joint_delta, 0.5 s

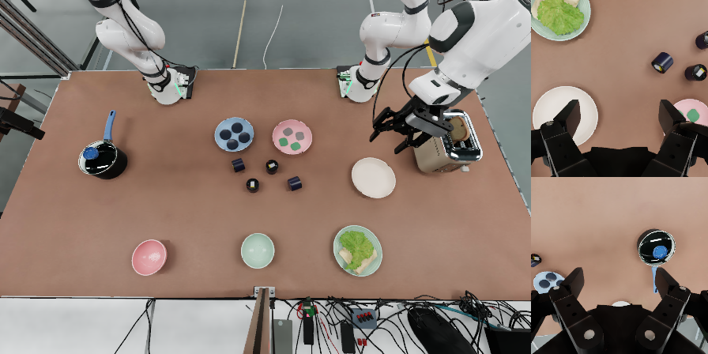R joints -1 1 -6 -85 -1 85 2, 543 -590 493, -3 -2 -100, -15 -99 2, 88. L joints -10 -15 -3 -127 -16 127 18, 523 373 380, 23 -26 -94, -41 -90 15, 79. Camera 822 24 940, -33 -1 -94, 0 100 -1

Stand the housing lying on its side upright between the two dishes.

L338564558335116800972501
